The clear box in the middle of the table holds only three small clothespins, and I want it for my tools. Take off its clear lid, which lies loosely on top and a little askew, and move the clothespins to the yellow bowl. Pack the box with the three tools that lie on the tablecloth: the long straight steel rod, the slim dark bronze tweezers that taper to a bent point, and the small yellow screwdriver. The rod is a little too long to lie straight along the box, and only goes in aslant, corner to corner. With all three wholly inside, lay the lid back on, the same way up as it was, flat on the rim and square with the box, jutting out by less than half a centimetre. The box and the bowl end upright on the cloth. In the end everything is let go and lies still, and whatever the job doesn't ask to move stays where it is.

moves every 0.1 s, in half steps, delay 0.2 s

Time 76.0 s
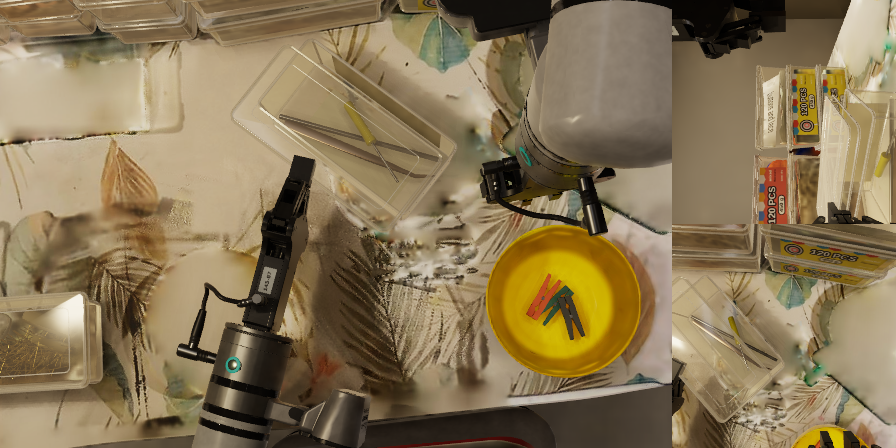C580 R520681285500600500598500520017e572600279 L475693295524500597500600500002e428653193

L503510505
L503508505
L504502503
Le496502512
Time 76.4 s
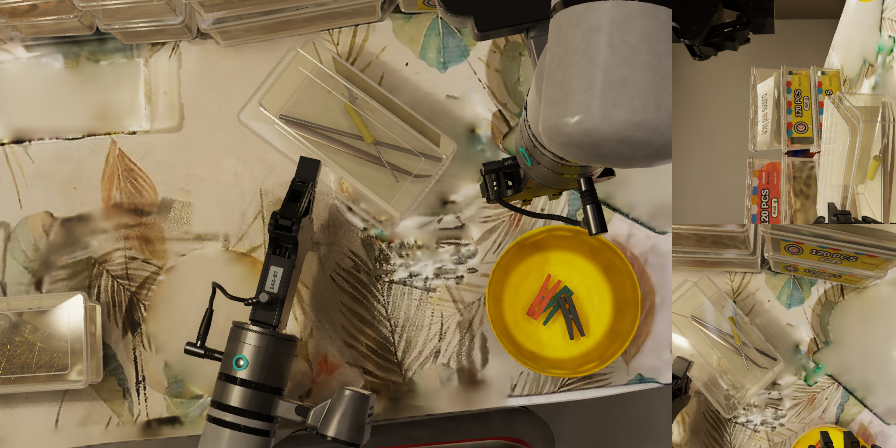C580 R520681285500600500598500520017e572600279 L476696295524500597500600500002e430654195

Le494502511
hold
hold
hold
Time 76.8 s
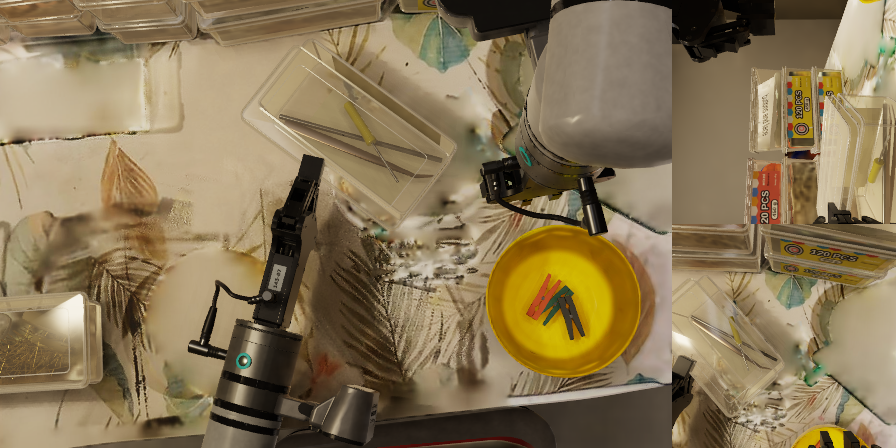C580 R520681285500600500598500520017e572600279 L476696296524500597500600500002e430654197

hold
L502510500
L504518503
L505514505
L505506505
